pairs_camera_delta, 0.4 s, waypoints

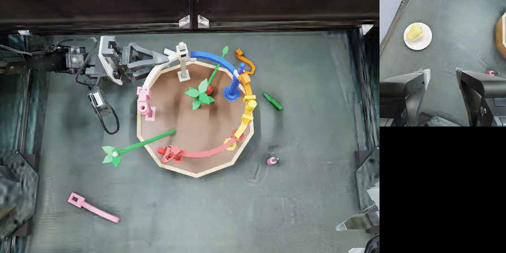R 256 181 470, -46 38 80, -39 -90 20, 34. L -53 -131 596, 100 8 -3, -2 -21 -98, 9. Camera 718, -1 -22 -98

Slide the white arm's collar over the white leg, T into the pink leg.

R: position x=+0 y=+0 z=+0 rotation rx=-0.1 ry=+0.0 rz=+0.2 grip=+1 | L: position x=+0 y=+2 z=+9 rotation rx=-0.2 ry=+0.1 rz=+0.2 grip=-9
